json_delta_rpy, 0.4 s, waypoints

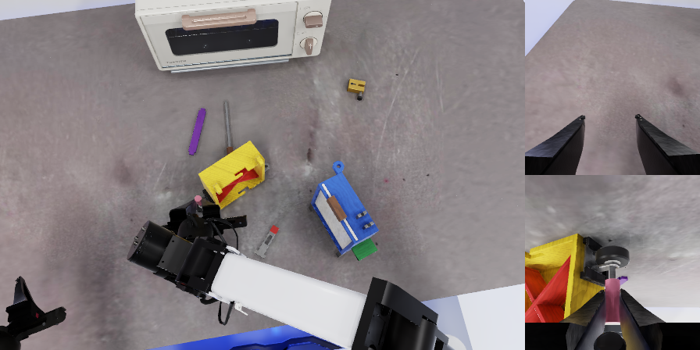R 371 101 60, 74 -2 -67, 2 100 -1, 12. L 237 363 192, 85 22 -48, 25 -97 0, 40. Camera 153 10 764, 34 -4 -94, -14 -99 0

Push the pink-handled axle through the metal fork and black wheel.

{"right": {"position": {"x": -0.2, "y": 0.0, "z": -13.9}, "rotation": {"roll": 0.4, "pitch": 1.0, "yaw": 0.1}, "grip": 0.00}}
